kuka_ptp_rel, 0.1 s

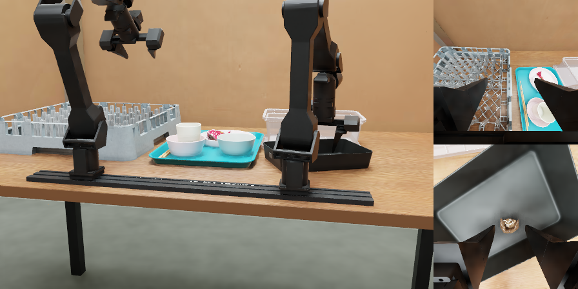R joints -14 89 50 -44 0 -7, 268 -313 49, 13 -3 -99, -13 -99 1, 54. L joints 0 69 72 -44 1 -1, 347 241 294, 76 -2 -65, -1 -100 2, 86. Camera -877 -260 319, 95 20 -23, 21 -98 0

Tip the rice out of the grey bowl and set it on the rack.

R: PTP_REL {A1 0.35, A2 -1.52, A3 2.83, A4 -3.97, A5 0.06, A6 0.33}
R: GRIP(54.2)
